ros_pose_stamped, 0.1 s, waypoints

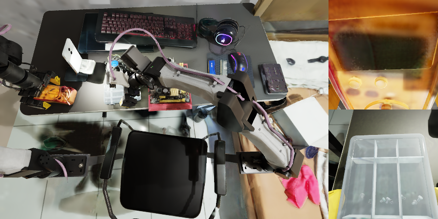R 295 180 23, -11 73 -67, 99 14 -1, 94. L 289 476 26, -1 -1 -100, 99 -17 -1, 94. Camera 56 5 547, 29 -2 -96, -1 -100 1
right_pose: {position: {x: 0.2955, y: 0.1800, z: 0.0225}, orientation: {x: -0.602, y: -0.687, z: -0.262, w: 0.311}}
right_gripper: {position: 0.0944}
left_pose: {position: {x: 0.2889, y: 0.4758, z: 0.0260}, orientation: {x: -0.763, y: -0.646, z: 0.009, w: 0.000}}
left_gripper: {position: 0.0944}

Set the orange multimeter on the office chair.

right_pose: {position: {x: 0.2947, y: 0.1803, z: 0.0223}, orientation: {x: -0.602, y: -0.687, z: -0.262, w: 0.309}}
right_gripper: {position: 0.0522}
left_pose: {position: {x: 0.2895, y: 0.4759, z: 0.0261}, orientation: {x: -0.761, y: -0.648, z: 0.007, w: 0.001}}
left_gripper: {position: 0.0338}
